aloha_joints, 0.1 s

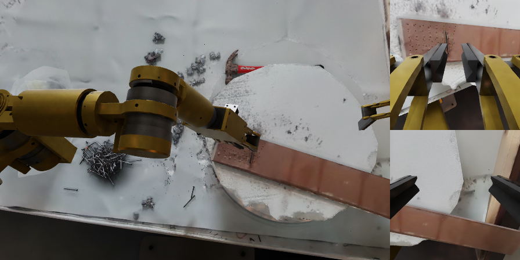R joints -47 40 87 -99 57 135 28, 432 -468 164, 0 1 -100, -1 -100 -1, 91. L joints 3 109 -14 -62 -72 80 -81, 358 -136 213, 10 -40 -91, -27 -89 36, 21. Camera 123 -70 896, 36 8 -93, 6 -100 -6
[0.050, 1.900, -0.251, -1.082, -1.265, 1.404, -1.406, 0.23, -0.825, 0.700, 1.512, -1.723, 0.995, 2.365, 0.482, 1.00]

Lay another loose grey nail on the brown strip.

[0.063, 1.878, -0.252, -1.108, -1.268, 1.427, -1.360, 0.24, -0.825, 0.700, 1.512, -1.723, 0.995, 2.365, 0.482, 1.00]
